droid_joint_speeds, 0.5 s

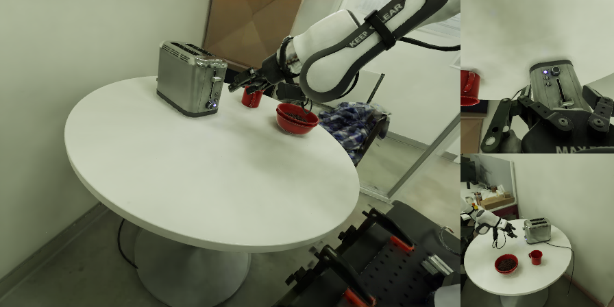R joints -48 42 32 -123 -40 195 8, 679 -70 128, 64 22 -74, -13 97 18, 87. Camera 185 415 356, 57 -61 -55, -60 -77 23

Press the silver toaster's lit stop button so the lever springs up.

[-0.01, 0.00, 0.00, 0.00, -0.01, 0.00, 0.01, 0.00]
